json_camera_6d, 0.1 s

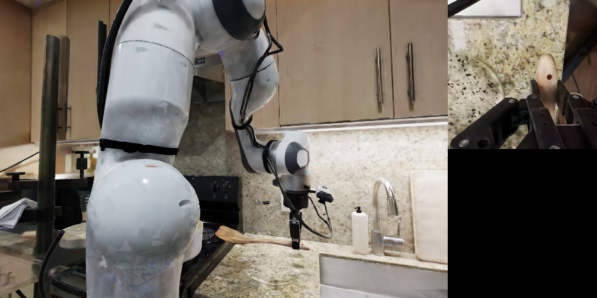R 226 294 676, 2 100 -1, -38 -1 -93, 23. Camera 460, -2 -100 3
{"arm": {"position": [0.226, 0.294, 0.676], "rotation": [0.925, -0.020, -0.379, -0.380, -0.007, -0.925], "gripper": 0.023}}

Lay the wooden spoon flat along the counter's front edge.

{"arm": {"position": [0.231, 0.336, 0.676], "rotation": [0.925, -0.029, -0.379, -0.379, -0.023, -0.925], "gripper": 0.000}}
